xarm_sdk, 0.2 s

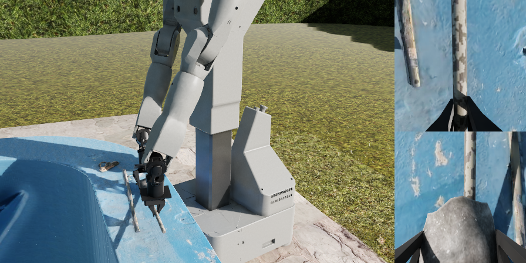R 329 -6 39, 20 53 -82, 94 -35 1, 70. L 436 242 69, -7 -17 -98, -93 36 1, 13. Base. Camera 1107 1472 884, -53 -77 -34, -82 57 0
right.set_servo_cartesian([329.2, -5.6, 38.6, 179.6, -34.8, 69.8])
right.set_gripper_position(666)
left.set_servo_cartesian([435.5, 242.3, 68.8, 179.6, -10.8, -110.9])
left.set_gripper_position(121)
base.move(0.0, 0.0, 0.0)

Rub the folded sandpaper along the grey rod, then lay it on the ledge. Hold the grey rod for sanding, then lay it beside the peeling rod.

right.set_servo_cartesian([325.0, -16.7, 35.8, 179.6, -34.9, 69.8])
right.set_gripper_position(607)
left.set_servo_cartesian([436.3, 235.4, 68.1, 179.5, -10.5, -111.3])
left.set_gripper_position(0)
base.move(-0.2, -0.2, 0.0)
